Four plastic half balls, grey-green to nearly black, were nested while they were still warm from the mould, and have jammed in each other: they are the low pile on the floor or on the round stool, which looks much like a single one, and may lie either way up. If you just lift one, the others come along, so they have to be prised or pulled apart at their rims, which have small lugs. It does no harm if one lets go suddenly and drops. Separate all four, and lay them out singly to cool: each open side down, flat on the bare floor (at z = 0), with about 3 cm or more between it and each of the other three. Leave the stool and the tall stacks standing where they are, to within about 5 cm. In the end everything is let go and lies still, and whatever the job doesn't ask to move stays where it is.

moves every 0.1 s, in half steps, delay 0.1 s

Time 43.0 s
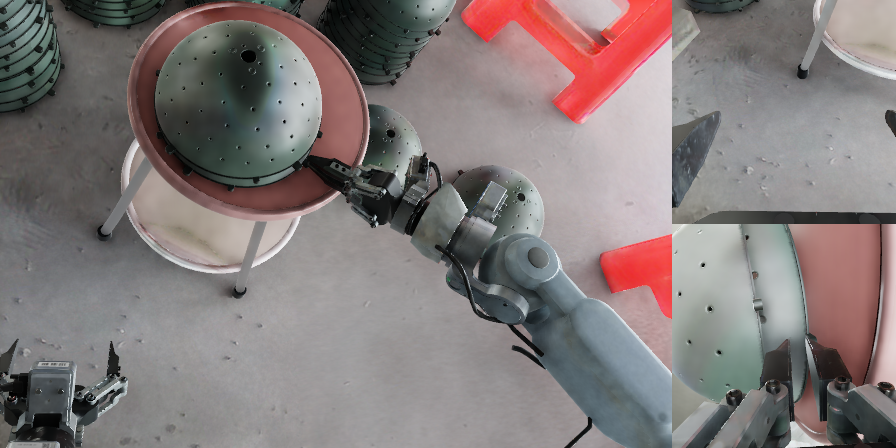C562 R554676342420531551526595483011e668638232 L487706286498559581600498504102e487630139

R513498490
R527494481
R524492473503508504507
R510490469507516511507
R493492461507516511505
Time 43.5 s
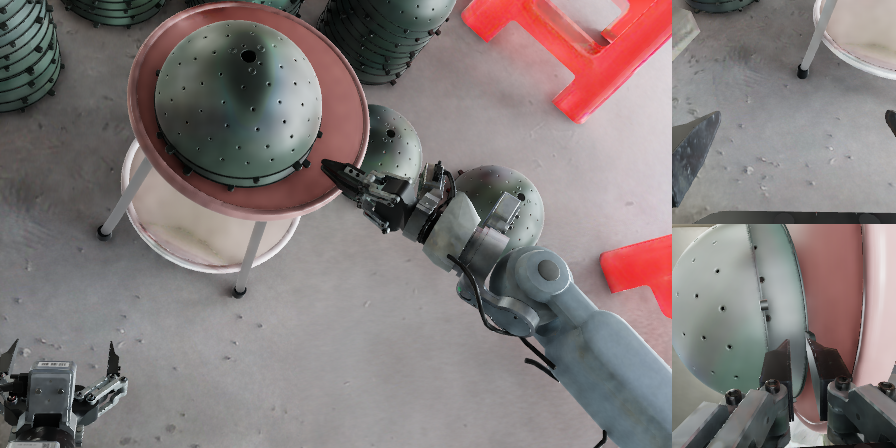C562 R558674339421528555523596485014e670636228 L487706286498559581600498504102e487630139

R487490464505514511500
R484486470503512508500
R487490476503510506500
R488492482503506506500
R490496487503508506500
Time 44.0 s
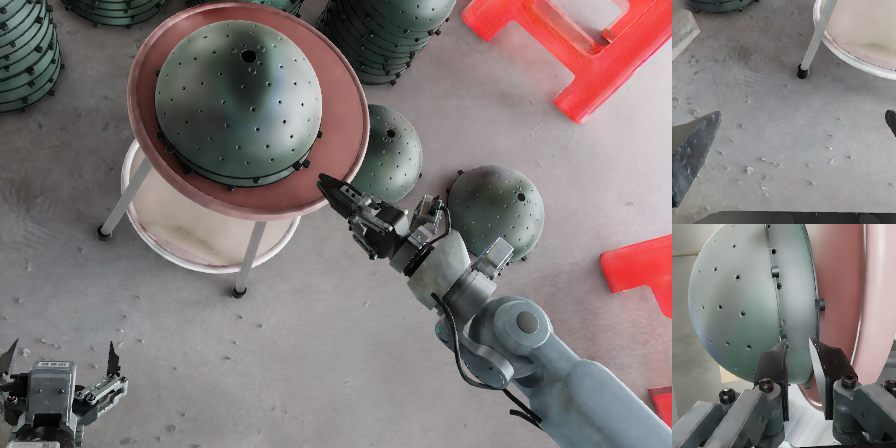C562 R556672333427520565515598487016e669638217 L487706286498559581600498504102e487630139

R487496488505510507500
R484494486505510507500
R485496488505510507500
R487496488503508506500
R491500491
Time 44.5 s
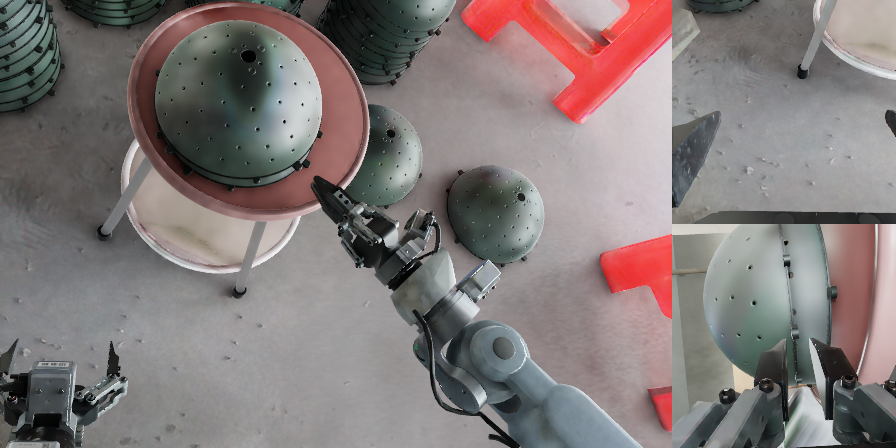C562 R553670331432513572509599491016e665641212 L487706286498559581600498504102e487630139

R497500496
hold
hold
hold
hold
hold
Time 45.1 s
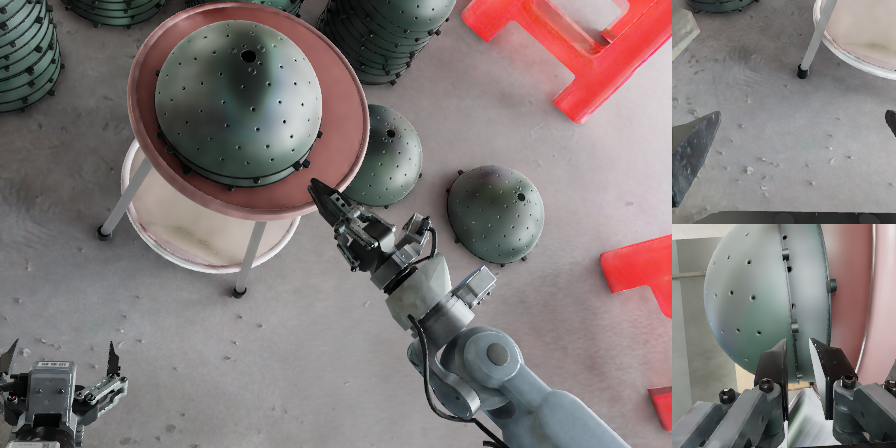C562 R553670330433512573508599491016e663642212 L487706286498559581600498504102e487630139

hold
R492500513
R484498526
R482498528
R485500522
R483504518
R483504518
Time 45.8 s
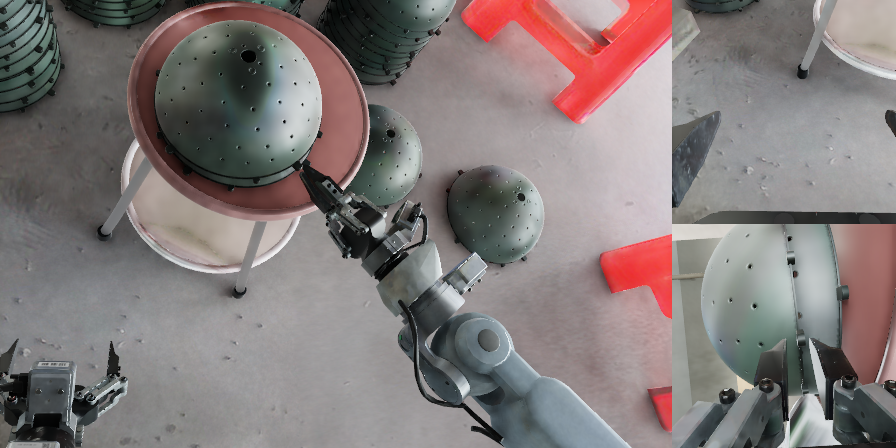C562 R550670335433512573508599491016e661645215 L487706286498559581600498504102e487630139

R488502511500500500493
R495500505500500500493
R500498502500500498486
R500498502500500498490
R500494502
